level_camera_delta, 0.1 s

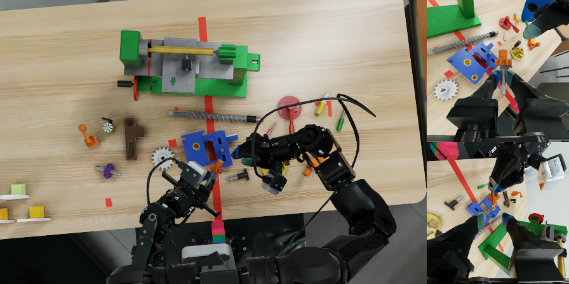R 58 1315 71, -80 58 -15, -60 -75 28, 31. L -6 1358 29, 59 64 49, 77 -28 -57, 11. Camera 1470, 0 100 8, 100 0 0

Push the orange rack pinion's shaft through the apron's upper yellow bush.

R493502502506490497499 L500500500500500500489
